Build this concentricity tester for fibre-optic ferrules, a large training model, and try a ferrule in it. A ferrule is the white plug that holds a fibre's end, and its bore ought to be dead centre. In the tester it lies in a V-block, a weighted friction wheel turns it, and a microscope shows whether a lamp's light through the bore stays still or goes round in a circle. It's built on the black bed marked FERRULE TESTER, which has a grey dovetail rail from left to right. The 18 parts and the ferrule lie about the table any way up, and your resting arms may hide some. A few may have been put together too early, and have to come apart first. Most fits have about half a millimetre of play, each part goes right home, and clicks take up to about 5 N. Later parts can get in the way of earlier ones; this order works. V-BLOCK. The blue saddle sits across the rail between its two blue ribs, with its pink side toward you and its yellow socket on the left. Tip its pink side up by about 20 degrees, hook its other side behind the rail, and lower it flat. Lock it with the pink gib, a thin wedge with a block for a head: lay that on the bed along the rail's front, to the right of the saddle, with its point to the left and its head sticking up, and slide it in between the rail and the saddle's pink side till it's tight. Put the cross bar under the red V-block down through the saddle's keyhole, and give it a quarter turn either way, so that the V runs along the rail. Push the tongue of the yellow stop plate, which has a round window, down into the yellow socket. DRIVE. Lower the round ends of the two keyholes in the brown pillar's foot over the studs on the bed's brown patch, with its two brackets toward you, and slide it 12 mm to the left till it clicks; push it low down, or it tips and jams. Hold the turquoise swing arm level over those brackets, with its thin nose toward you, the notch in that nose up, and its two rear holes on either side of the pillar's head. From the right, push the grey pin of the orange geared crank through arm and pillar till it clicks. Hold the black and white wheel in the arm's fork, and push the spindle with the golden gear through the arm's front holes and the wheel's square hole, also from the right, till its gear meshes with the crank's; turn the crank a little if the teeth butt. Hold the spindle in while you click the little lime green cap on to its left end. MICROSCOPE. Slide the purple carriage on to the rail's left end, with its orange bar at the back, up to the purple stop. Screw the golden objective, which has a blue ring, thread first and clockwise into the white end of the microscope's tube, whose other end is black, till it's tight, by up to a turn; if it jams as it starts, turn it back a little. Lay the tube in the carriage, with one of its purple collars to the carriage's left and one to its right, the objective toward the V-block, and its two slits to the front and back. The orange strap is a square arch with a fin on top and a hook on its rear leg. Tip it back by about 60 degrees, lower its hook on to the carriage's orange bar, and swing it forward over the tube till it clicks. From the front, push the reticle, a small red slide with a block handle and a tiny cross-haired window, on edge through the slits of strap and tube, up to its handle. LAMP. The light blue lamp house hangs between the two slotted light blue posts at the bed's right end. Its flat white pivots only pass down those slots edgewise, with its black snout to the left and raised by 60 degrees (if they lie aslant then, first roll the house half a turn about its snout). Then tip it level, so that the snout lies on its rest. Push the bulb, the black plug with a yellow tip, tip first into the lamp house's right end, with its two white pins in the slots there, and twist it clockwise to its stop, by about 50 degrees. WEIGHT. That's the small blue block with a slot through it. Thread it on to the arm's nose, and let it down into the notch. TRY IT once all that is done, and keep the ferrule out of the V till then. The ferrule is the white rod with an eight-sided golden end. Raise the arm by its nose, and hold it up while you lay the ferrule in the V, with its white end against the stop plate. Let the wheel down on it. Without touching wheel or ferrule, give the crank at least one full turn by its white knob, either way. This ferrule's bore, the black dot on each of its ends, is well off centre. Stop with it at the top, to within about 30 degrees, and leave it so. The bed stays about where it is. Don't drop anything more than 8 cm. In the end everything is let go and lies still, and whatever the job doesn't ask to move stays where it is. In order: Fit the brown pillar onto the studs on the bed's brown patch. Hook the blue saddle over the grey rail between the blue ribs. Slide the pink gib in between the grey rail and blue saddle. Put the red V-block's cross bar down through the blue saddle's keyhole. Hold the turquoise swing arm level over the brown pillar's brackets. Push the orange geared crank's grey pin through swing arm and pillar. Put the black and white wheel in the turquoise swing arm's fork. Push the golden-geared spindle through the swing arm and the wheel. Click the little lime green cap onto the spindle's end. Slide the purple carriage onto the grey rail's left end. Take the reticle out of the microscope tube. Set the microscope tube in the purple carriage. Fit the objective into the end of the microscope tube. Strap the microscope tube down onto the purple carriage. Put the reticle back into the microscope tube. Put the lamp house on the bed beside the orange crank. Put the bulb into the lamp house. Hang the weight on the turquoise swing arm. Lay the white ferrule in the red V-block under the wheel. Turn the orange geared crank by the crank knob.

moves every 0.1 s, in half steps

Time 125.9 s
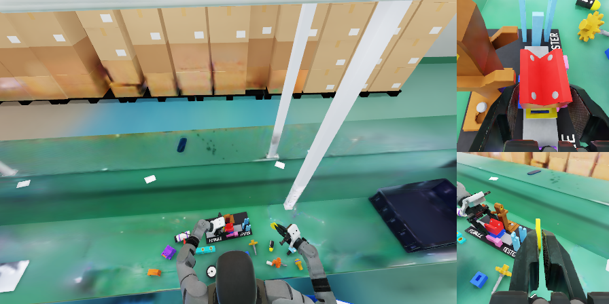C549 R556728332438525575577500564004e587718252 L502773342580558513517498401046e455730294

R474524506486522522497 L477486497
R455532508478528529497 L470478493
R442532507474528531497 L472478489
R428526511473524529497 L473478490
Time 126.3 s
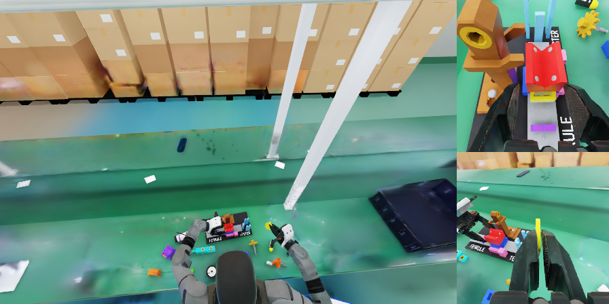C549 R549732334448524582585518549004e585723253 L497770341580558514517500402046e450728292

R418522513473522529497 L475480491
R430518508477514522497 L481486492
R430510508480512516497 L479486493497498496500
R430498517484510512497 L476484494497494494500
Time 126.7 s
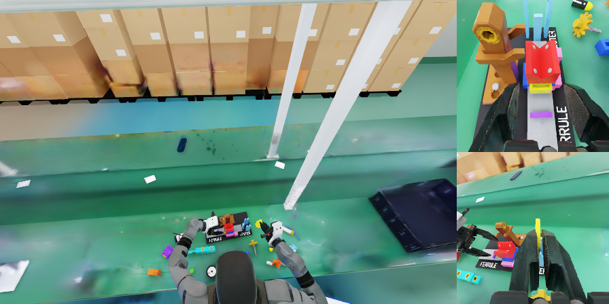C549 R538733338455527585588532536004e583729261 L493767340580558514518499402046e447727291

R415490523486508513497 L469480495497492494500
R442502510487504507497 L482486495497494494500
R440508506486502504497 L473478495499490490500
R433504510486504501497 L463470494497482485500
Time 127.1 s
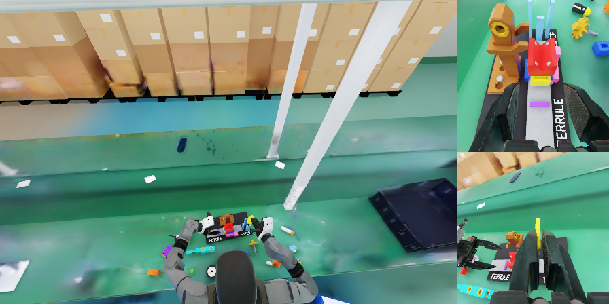C549 R528730342458529586588537530004e578733273 L488764340582555517522498403046e444726288

R414494517486502504497 L448460495499476481500
R413512510482502499497 L453450495501476478500
R412524503480500494497 L452444497503474477500
R411528497480498491497 L450440496503474477500
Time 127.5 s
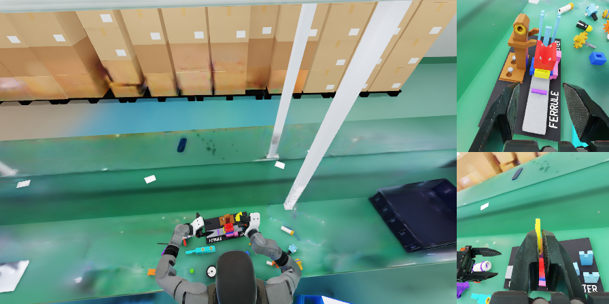C549 R513730345460535585588541525004e567737287 L479757338584546529536494407046e437724280

R439520495486498492497 L467458498504482484500
R442528489488498489497 L467456498506484485500
R435530486488498484497 L457452495506480485500
R416532482489496483497 L443442492508474481500
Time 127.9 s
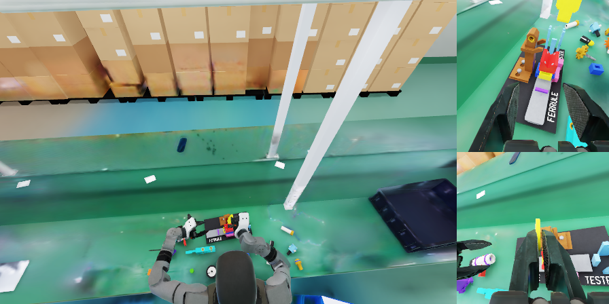C549 R502735344462545581590538521004e557738292 L471750337583539540546493411046e433721274

R445524489492496485497 L463454496508482486500e487494466
R453534486497498480497 L461452497509480487500e488492464
R449540486500500475497 L448448495510476490500
R437546482500500470497 L434442487510472490500
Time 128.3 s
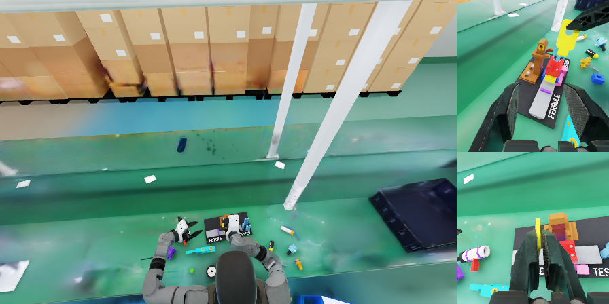C549 R494742342468553578594528519004e548739294 L463744335580532551556492418046e430718266

R453546491505500469497 L434436487514470491500
R470546497512502470497 L432438486514470494500
R478540502514500474497 L434440487514470496500
R481526501515498481497 L440440486515472497500
